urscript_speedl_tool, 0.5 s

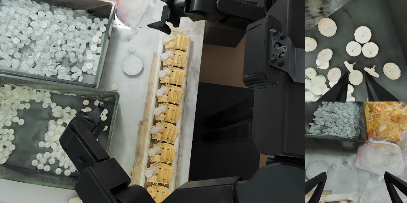R 3 744 450, -80 55 22, 18 -14 97, 99. L -228 917 86, -6 98 17, 81 15 -57, 28. Base. Camera 931, 0 98 19, 100 0 0

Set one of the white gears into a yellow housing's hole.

speedl(in_tool([0.000, 0.000, 0.000, 0.00, 0.00, 0.00]), a=5) # right
rq_move(2) # right
speedl(in_tool([0.009, -0.002, -0.003, 0.01, 0.02, 0.00]), a=5) # left
rq_move(181) # left
set_base([0.000, 0.000, 0.000])
